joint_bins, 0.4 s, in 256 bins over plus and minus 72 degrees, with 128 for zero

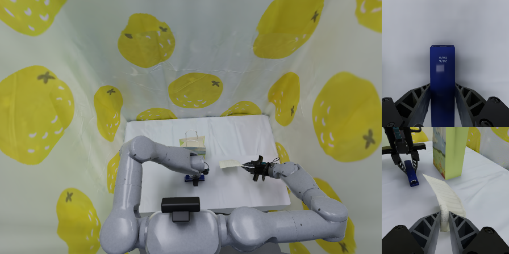R joints -14 -2 -32 -86 58 -27 46, 323 -317 125, 35 75 -56, 91 -42 0, 8. L joints -3 -91 44 -92 -95 45 2, 291 -41 31, 0 -1 -100, -100 -2 0, 29. Camera -15 -39 1239, 47 1 -88, -3 -100 -2

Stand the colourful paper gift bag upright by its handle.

128 128 128 128 128 128 128 0 126 127 130 128 126 126 128 153
